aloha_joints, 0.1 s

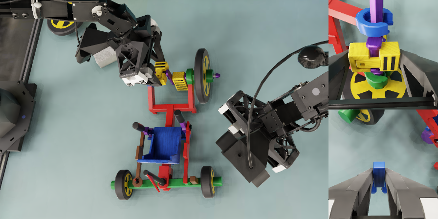R joints 16 -12 58 -17 9 -21, -71 -152 69, -9 56 -82, 64 66 39, 11. L joints 16 16 11 -19 50 -155, 83 14 90, -15 -27 -95, 99 0 -16, 51. Camera -244 -205 707, 34 29 -89, 10 -96 -27
[0.282, 0.288, 0.190, -0.332, 0.879, -2.697, 0.75, 0.271, -0.202, 1.012, -0.301, 0.164, -0.373, 0.16]

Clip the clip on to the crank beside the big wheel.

[0.282, 0.288, 0.190, -0.332, 0.879, -2.697, 0.58, 0.191, -0.207, 1.035, -0.248, 0.091, -0.403, 0.00]
